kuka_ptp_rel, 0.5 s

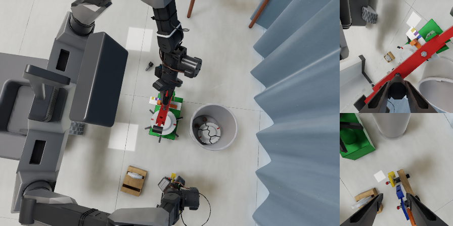R joints 7 124 -85 16 -5 -53, 403 -286 234, 1 0 -100, 86 -51 1, 45. L joints -28 102 -66 7 -24 -161, 324 75 395, -5 -67 -74, 68 52 -52, 26. Camera 365 -89 1080, -2 16 -99, 99 15 0

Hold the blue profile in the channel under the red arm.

R: PTP_REL {A1 -1.96, A2 -0.95, A3 1.60, A4 -0.71, A5 0.12, A6 18.86}
R: GRIP(45.3)
L: GRIP(0.0)
